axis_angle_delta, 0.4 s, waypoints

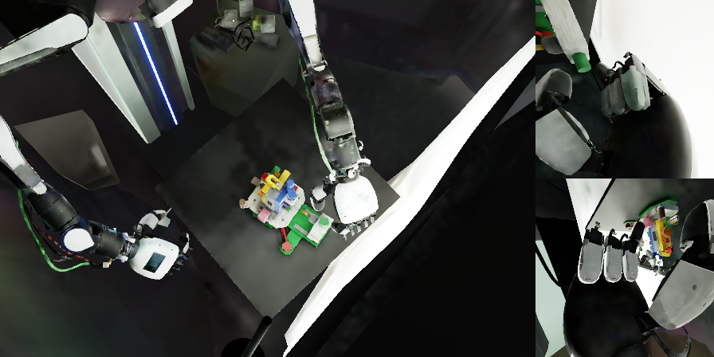R 396 -296 126, -19 88 -44, -96 -7 28, 54, tips 35 114 71, 39 35 78, 22 74 5, 36 74 -9, 47 74 -25. L 637 -19 156, -13 -76 -64, 99 -10 -9, 38, tips 43 -105 76, 42 -39 78, 28 -73 16, 41 -70 3, 56 -67 -11. Camera 691 -271 1244, -19 19 -96, 70 71 0

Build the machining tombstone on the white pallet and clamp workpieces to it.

right position: 0.0 0.0 0.0; gripper: 6.0; thumb: 0.0 0.0 0.0; index: 0.0 0.0 0.0
left position: 0.0 -0.4 -0.9; rotation: -0.02 0.02 1.00 0.7; gripper: 3.7; thumb: 0.0 0.0 0.0; index: 0.0 -0.1 0.0
